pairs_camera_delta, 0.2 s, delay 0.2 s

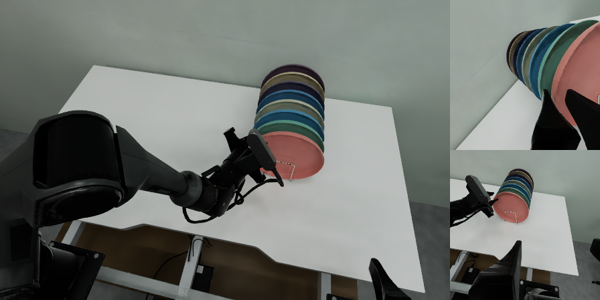R 251 156 303, 7 -40 91, 100 -2 -9, 100. L 85 -23 590, 53 -53 66, 55 81 20, 26. Camera 661, 0 -51 -86

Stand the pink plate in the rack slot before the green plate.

L: position x=-17 y=+13 z=-26 rotation rx=-0.3 ry=-0.2 rz=+0.4 grip=+1
